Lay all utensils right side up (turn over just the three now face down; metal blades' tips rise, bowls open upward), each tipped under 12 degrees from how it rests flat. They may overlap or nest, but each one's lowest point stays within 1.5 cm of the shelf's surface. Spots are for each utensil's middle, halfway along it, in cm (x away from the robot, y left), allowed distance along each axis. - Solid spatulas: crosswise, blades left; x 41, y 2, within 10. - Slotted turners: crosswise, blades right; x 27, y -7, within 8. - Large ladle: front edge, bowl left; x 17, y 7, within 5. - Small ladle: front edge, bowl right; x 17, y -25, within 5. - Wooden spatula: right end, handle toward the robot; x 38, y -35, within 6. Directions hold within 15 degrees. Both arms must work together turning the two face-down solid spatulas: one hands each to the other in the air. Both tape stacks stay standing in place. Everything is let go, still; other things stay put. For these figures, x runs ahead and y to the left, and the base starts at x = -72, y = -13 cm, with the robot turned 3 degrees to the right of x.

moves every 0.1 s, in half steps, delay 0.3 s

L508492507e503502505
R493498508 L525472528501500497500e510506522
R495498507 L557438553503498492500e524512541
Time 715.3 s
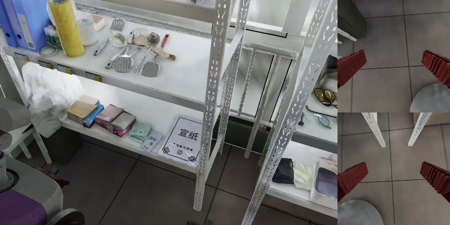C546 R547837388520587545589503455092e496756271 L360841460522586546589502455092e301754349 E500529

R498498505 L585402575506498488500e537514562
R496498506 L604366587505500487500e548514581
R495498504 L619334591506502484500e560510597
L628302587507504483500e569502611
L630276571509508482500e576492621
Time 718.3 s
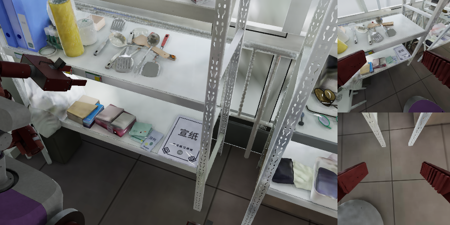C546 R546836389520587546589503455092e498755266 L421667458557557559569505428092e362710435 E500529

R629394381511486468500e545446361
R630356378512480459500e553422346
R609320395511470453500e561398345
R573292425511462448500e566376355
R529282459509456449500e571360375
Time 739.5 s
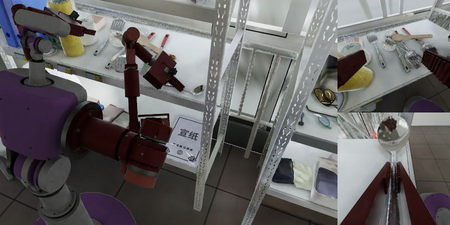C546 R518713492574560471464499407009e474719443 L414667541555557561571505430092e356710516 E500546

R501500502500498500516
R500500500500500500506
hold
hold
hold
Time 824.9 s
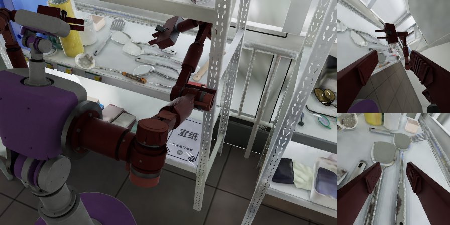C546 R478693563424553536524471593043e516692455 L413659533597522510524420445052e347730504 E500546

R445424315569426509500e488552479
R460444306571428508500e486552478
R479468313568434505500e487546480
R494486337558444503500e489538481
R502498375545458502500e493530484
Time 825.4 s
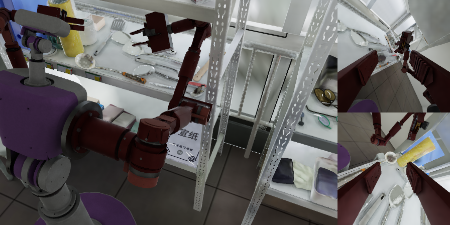C546 R461671517406533503474422557043e513704451 L413659533597522510524420445052e347730504 E500546

R501502428527476501500e496518491
R500502476509492500500e498506496
R500500496
hold
hold
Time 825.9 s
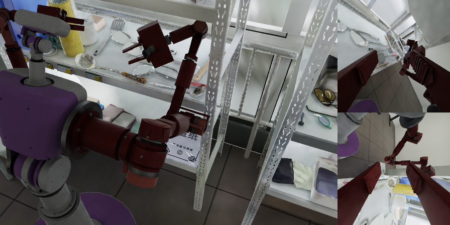C546 R461669490407534484464408517043e511712447 L413659533597522510524420445052e347730504 E500546

hold
L505498498e502500499
L524498494505506502500e503496503
L545500489515514504500e506490508
L566502482521522508500e509484511
L584506476524526509500e514478516
L596510471528530509500e514474516
L607518466531534510500e517470519
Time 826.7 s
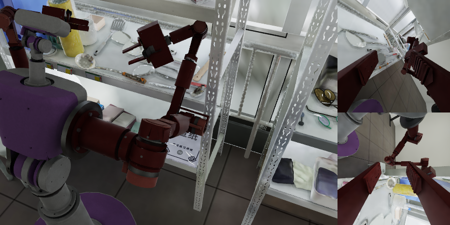C546 R461669490407534484464408516043e511712447 L422660531597525503521427435052e348728506 E500546

L613528463531534510500e517466519
L617538462533536510500e520464520
L615548463533536510500e520462520
L611556464533534510500e521460517
L603566472532532508500e521460517
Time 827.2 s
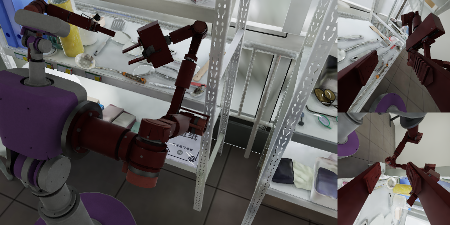C546 R461669490407534483464408516043e511712447 L455668521590538480499455411052e353719511 E500546

L596572480529530507500e519462513
L587578488528526505500e519462513
L574576494527522506500e516466512
L563574503524520505500e517466510
L552568510521516504500e515470509
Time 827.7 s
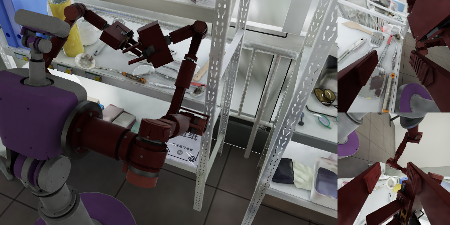C546 R461669490407534483464408516043e511712447 L481687515580551468474482405052e358710515 E500546

L539560514519512503500e513474505
L528548514516510502500e511478504
L521536513512506501500e508482503
L512518508507504501500e507488501
L503504503e504494500
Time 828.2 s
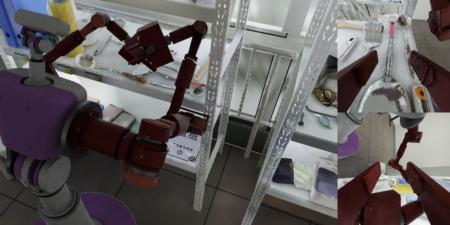C546 R461669490407534483464408516043e511712447 L493704517574559468461498408052e361704516 E500546

hold
hold
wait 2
L504510498500498500481
L507522495500496500481
L506514493498498501494
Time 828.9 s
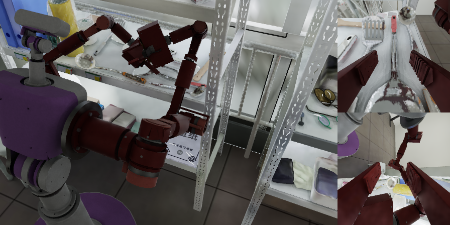C546 R461669490407534483464408516043e511712447 L494705518573560468460500408052e362702517 E500546

L502514499e489494509
L500518500e483494512
L499520503
L500522500
L500514500
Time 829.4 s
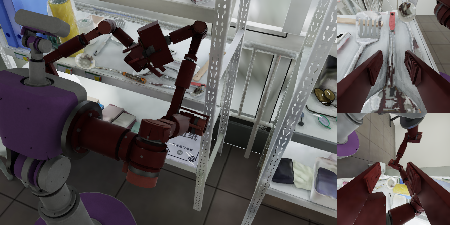C546 R461669490407534484464408516043e511712447 L495710516573560468461499408035e361703516 E500546

L500508500
L500506500e490490511
L500504500e488488512
L499502503502500499465
L498500501502500499466
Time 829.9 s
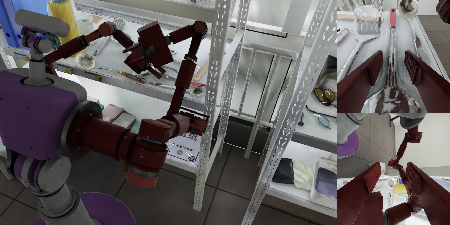C546 R461669490407534484464408516043e511712447 L496714516573560468461499408035e360704517 E500546

L500500500500500500487
L501498502500500500487
L500498500500500500487
L500486500
L500472500
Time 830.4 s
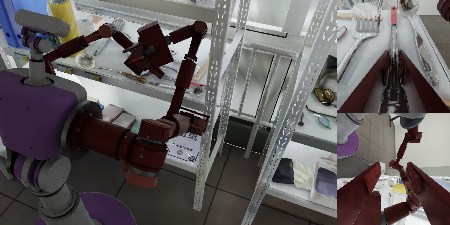C546 R461669490407534483464408516043e511712447 L495714516574560468461500408014e358702518 E500546

L500462500
L501456502
L501454502e501462517
L500456500e499460518
L502474499
L501492502
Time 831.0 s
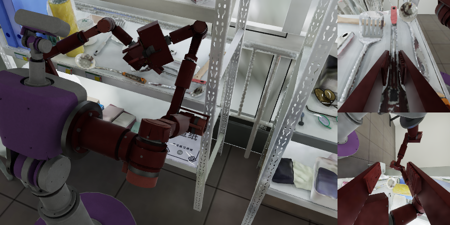C546 R461669490407534483464408516043e511712447 L495705516573560469461499408014e359699520 E500546

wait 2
L499496498e500500500
L499494494496496500490e499504498
L498490490489492500490e498512496
L496484486484492498490e497518493
L495480483478488499490e494526492
